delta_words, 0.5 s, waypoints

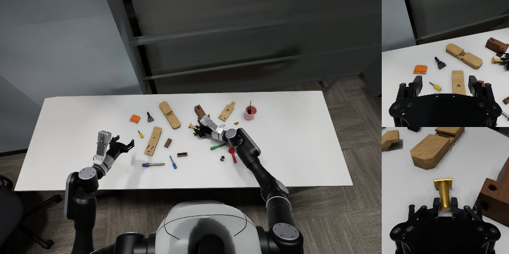R 8 1141 532, -74 50 46, 54 2 84, 16. L -323 905 367, 25 50 83, 96 0 -29, 66. Camera 1159, -2 90 43, 100 2 0

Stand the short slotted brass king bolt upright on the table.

R up 32 near 12 tipaway 11 ccw 11 tipright 9 close 16 L right 1 away 1 tipaway 1
